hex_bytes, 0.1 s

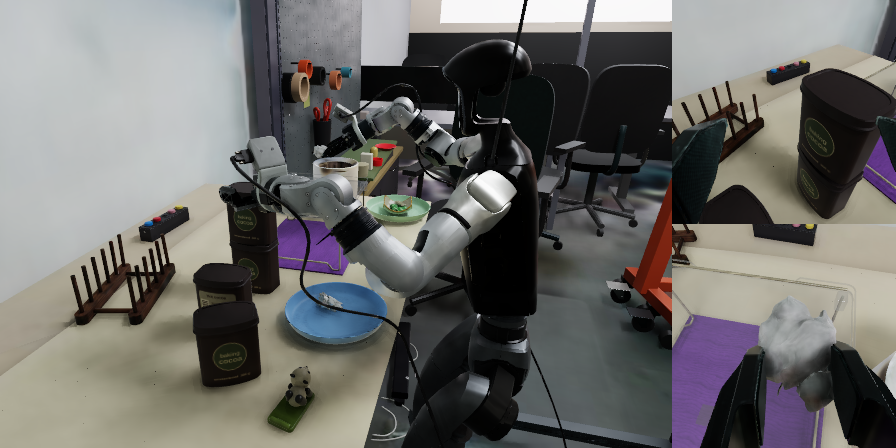R -28 285 1178, -86 50 5, 6 0 100, 32. L -157 248 770, -57 19 80, 81 -2 58, 85. Camera 506, 0 38 92, 100 0 0

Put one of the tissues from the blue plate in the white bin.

8078627FA7C880181FFFF800800800800800800024
